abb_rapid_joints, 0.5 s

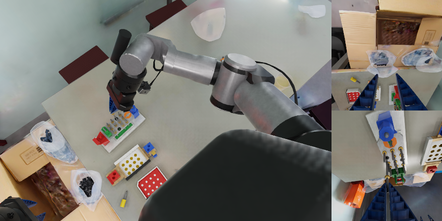R joints -62 -35 41 -64 -79 72 40, 483 -33 157, 8 50 -86, -98 17 1, 5. L joints -47 88 -51 -117 82 65 -48, 350 311 190, 15 -5 -99, 99 9 14, 35. Camera 142 -1 886, 28 -23 -93, -64 -76 0
T_ROB_R: MoveAbsJ [-61.8,-34.5,41.1,-64.0,-79.1,71.7,39.8], vmax, fine, tool0;
T_ROB_R: g_MoveTo 4.6;
T_ROB_L: MoveAbsJ [-46.5,88.4,-50.9,-116.6,82.0,65.5,-47.8], vmax, fine, tool0;
T_ROB_L: g_MoveTo 34.7;

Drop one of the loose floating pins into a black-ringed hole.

T_ROB_R: MoveAbsJ [-61.4,-34.0,41.4,-63.2,-78.9,71.0,39.1], vmax, fine, tool0;
T_ROB_R: g_MoveTo 0.0;
T_ROB_L: g_MoveTo 34.3;
